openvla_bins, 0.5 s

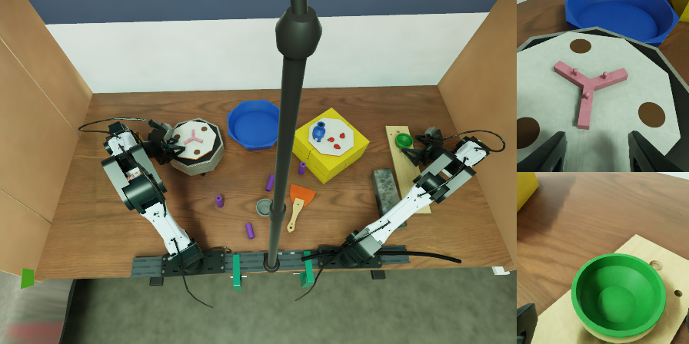R 590 -106 1118, -61 -39 69, 75 -56 36, 91. L -282 -94 1025, 69 -21 69, 63 65 -43, 39. Camera 992, 0 -47 -88

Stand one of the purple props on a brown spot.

128 129 128 128 128 127 237 171 137 110 125 127 125 104
